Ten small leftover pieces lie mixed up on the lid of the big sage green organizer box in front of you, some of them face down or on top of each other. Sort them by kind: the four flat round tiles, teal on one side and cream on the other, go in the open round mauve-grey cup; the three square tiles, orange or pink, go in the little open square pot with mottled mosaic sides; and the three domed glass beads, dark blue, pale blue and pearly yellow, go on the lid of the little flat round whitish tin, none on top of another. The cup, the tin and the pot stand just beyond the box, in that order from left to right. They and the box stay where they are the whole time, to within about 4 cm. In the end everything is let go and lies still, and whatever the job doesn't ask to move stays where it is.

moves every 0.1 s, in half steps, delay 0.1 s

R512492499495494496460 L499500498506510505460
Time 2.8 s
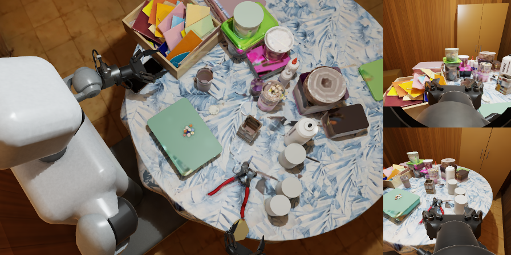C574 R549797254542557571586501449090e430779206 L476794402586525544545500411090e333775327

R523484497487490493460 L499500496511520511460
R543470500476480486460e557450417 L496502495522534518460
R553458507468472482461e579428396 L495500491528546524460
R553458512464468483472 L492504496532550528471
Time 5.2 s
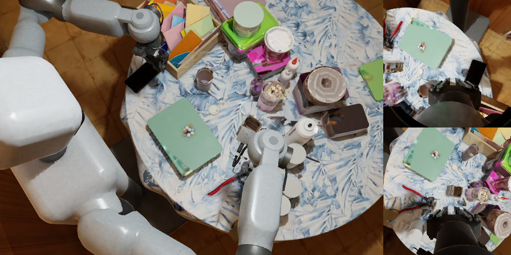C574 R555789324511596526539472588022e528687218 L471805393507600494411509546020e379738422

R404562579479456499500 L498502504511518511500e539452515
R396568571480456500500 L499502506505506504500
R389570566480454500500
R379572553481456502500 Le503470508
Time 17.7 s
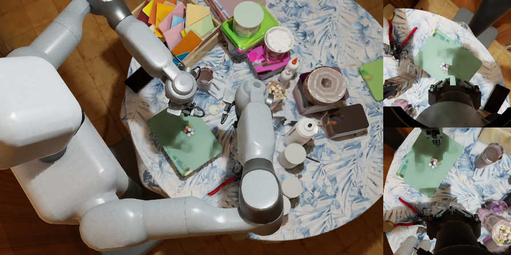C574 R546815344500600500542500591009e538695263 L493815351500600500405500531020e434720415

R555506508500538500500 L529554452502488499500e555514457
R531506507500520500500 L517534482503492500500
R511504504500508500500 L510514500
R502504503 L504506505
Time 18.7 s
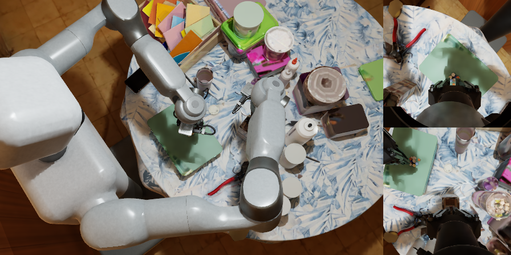C574 R556816345500600500563500578009e539700264 L499824341500600500403500524020e445725406

hold
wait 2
R500524500500498500500 L494518489500494500500
R502550499501496502500 L488536479500486500500
R499572496 L486540478501488502500
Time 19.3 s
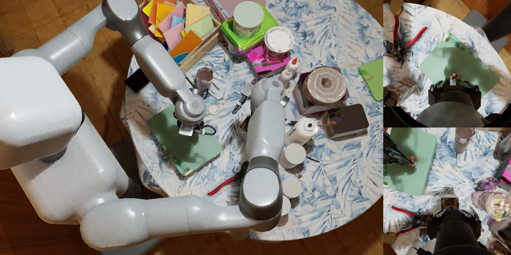C574 R556818346500600501562499578009e539701265 L498826340500600500402500520020e445726406

R499582493 L491532489500492500500
R498574494 L499520496
R498562494 L497516500
R499534496 L500510503
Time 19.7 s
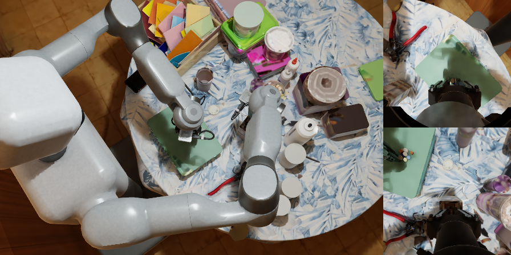C574 R556832346499600501562500579009e539708267 L497831338500600500401500515020e445731404

R499514496 L498508501
L500504500
hold
hold
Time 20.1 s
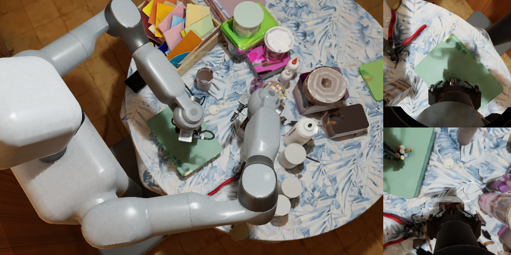C574 R556835345499600500562500579009e539710268 L497832338500600500401500515020e445731404

hold
R502502499499500498507 L500500500
R502504499499500498507 L500496500
R500502500500500500506 L501498504
R500498497 L500500510
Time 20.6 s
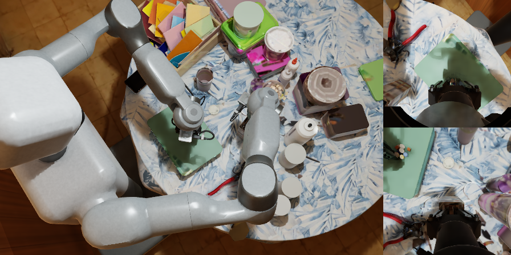C574 R556835345500600500561500579014e539710268 L497832338500600500401500515020e445732404

R502476499 L502502509500500500489
R502458499 L502502506500500500489
R503432500 L500502503500500500492
R501420502
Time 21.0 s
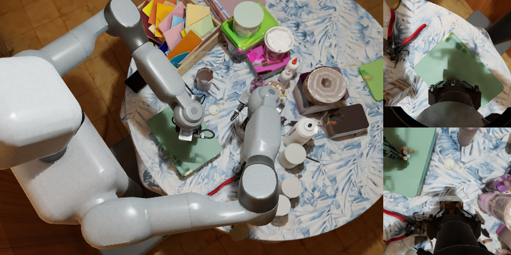C574 R556829345499600499561501579015e539707267 L497832339500600500401500515013e445731405

R504420505 L500490503
R504428505 L500480503
R501456502 L503456510500500500504
R501482502 L505438516
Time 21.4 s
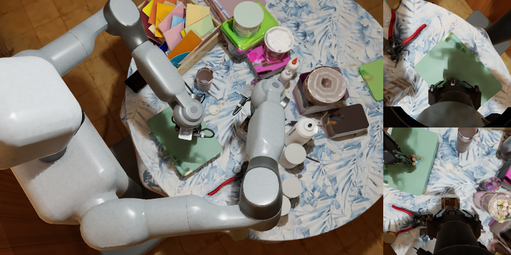C574 R557816345500600500561500579015e539700265 L497829340499600500401499515013e444729406

L510448520
Re498490507 L508466517
Re498490507 L502484509
R500496500 L501492502e503486500
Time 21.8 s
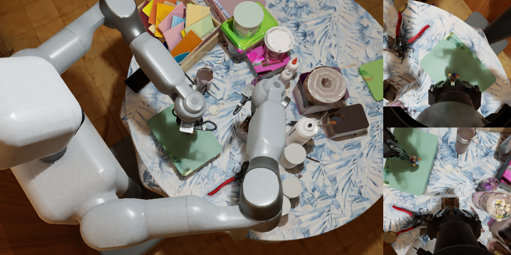C574 R556816345499600500562500579015e539699264 L498822343500600500401500515013e443725408

R497496502 Le504490499
R498498501
hold
hold
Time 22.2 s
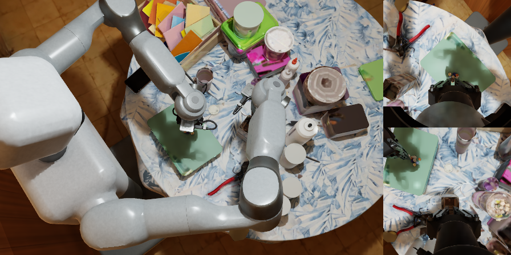C574 R556816345500600500562500579015e539698264 L498821343500600500401500515013e443723408

hold
hold
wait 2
L498494524
L497488545
